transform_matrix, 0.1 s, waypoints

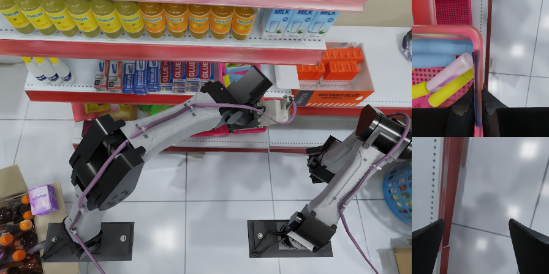R 256 -477 222, 25 -54 -80, -97 -14 -21, 80. L 308 -141 505, 19 -51 -84, -98 -2 -20, 5. Camera 9 -3 1184, 35 -5 -94, -2 -100 4
right matrix: -0.002 -0.967 0.254 0.256 -0.830 -0.140 -0.540 -0.477 0.558 -0.212 -0.802 0.222; gripper: 0.080
left matrix: -0.084 -0.979 0.185 0.308 -0.862 -0.022 -0.506 -0.141 0.499 -0.202 -0.843 0.505; gripper: 0.005

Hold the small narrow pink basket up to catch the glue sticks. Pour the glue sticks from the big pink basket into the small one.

right matrix: -0.001 -0.967 0.255 0.255 -0.829 -0.142 -0.541 -0.476 0.560 -0.212 -0.801 0.222
left matrix: -0.108 -0.982 0.155 0.323 -0.828 0.003 -0.561 -0.153 0.550 -0.189 -0.813 0.505; gripper: 0.000
